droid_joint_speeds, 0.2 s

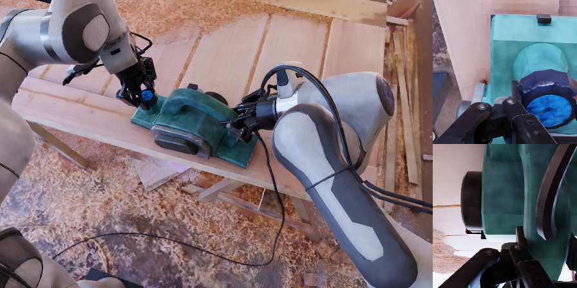R joints 81 -10 -48 -107 36 127 -70, 496 76 959, 8 73 -68, -99 10 -1, 34. L joints -22 -5 25 -97 -12 88 96, 519 305 904, -5 -25 -97, 100 -8 -3, 45. Camera 133 -10 1557, 43 14 -89, 31 -95 0

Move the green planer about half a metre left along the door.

[0.04, 0.33, -0.01, 0.20, 0.21, -0.01, 0.00, 1.00, 0.12, 0.06, 0.14, 0.06, -0.02, -0.06, 0.28, 0.95]
